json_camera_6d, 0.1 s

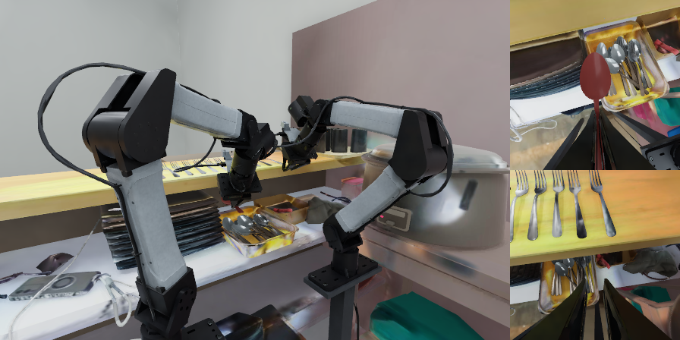R 107 -10 864, -31 57 76, 90 -9 43, 25. L -55 89 719, -21 68 70, 94 -6 33, 7. Camera 400, 0 -98 -20
{"right": {"position": [0.107, -0.010, 0.864], "rotation": [-0.318, -0.814, 0.486, 0.896, -0.090, 0.435], "gripper": 0.025}, "left": {"position": [-0.055, 0.089, 0.719], "rotation": [-0.266, -0.731, 0.628, 0.941, -0.056, 0.333], "gripper": 0.007}}

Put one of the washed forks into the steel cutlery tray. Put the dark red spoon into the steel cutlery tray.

{"right": {"position": [0.110, -0.047, 0.867], "rotation": [-0.335, -0.786, 0.520, 0.895, -0.093, 0.436], "gripper": 0.025}, "left": {"position": [-0.050, 0.116, 0.753], "rotation": [-0.299, -0.789, 0.536, 0.913, -0.073, 0.402], "gripper": 0.000}}
